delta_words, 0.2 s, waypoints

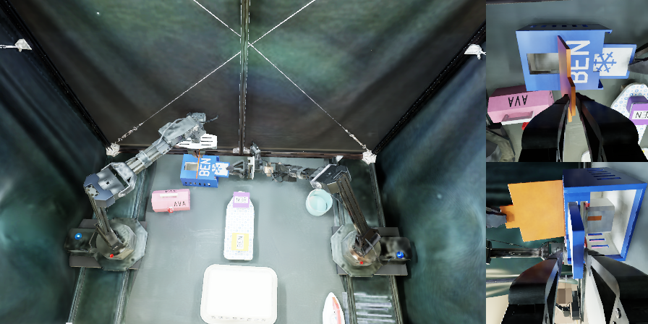R -36 1172 526, -100 1 0, 1 100 -3, 20. L -149 1057 535, 0 100 3, 100 0 -3, 4. Camera 1255, 2 90 43, 100 -2 0

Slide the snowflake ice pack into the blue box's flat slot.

R right 14 up 3 away 6 tipaway 0 L down 3 tipaway 0 close 4
